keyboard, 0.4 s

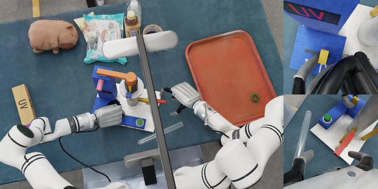R 102 1339 411, -63 75 -19, -46 -17 87, 75, tips -1 80 140, -11 145 153, -14 79 83, -30 81 74, -49 81 77. L -122 1360 393, -1 93 37, 100 0 4, 41, tips 6 88 128, 27 124 146, 27 71 84, 38 79 72, 51 86 60. Camera 1417, 0 95 32, 100 0 0

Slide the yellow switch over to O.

R> x3 L> d3 f1 s1 x3
